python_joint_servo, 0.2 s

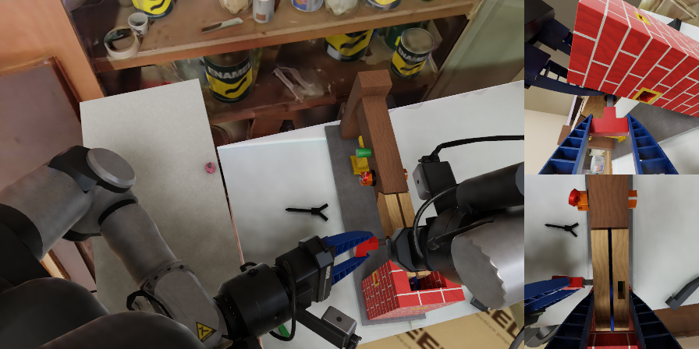R joints -80 -52 54 -100 -83 85 -75, 418 -69 150, 16 22 -96, 76 -65 -2, 40. L joints -37 33 -82 -126 -49 82 74, 379 -17 126, 94 -31 -17, -27 -32 -91, 44. Camera 152 -21 775, 29 28 -91, 69 -72 0
right.servo_j([-1.388, -0.899, 0.941, -1.745, -1.444, 1.490, -1.306])
right.gripper.move(0.040)
left.servo_j([-0.646, 0.584, -1.438, -2.195, -0.854, 1.431, 1.297])
left.gripper.move(0.044)

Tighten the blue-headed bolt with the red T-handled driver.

right.gripper.move(0.000)
left.servo_j([-0.662, 0.564, -1.485, -2.144, -0.928, 1.460, 1.363])
left.gripper.move(0.000)
